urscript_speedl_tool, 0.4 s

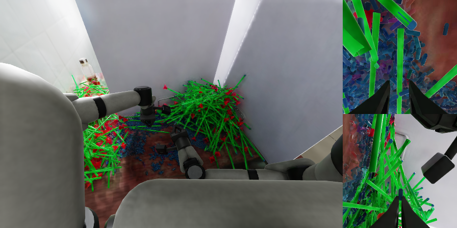R 23 496 401, -25 14 96, -28 -96 7, 3. L -110 545 462, -1 100 -1, 11 -1 -99, 21. Base. Camera 594, 0 72 70, 100 0 0

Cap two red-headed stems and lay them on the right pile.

speedl(in_tool([0.000, 0.000, 0.000, 0.00, 0.00, 0.00]), a=5) # right
rq_move(255) # right
speedl(in_tool([0.002, 0.001, 0.018, 0.00, 0.00, 0.00]), a=5) # left
rq_move(193) # left
set_base([0.000, 0.000, 0.000])
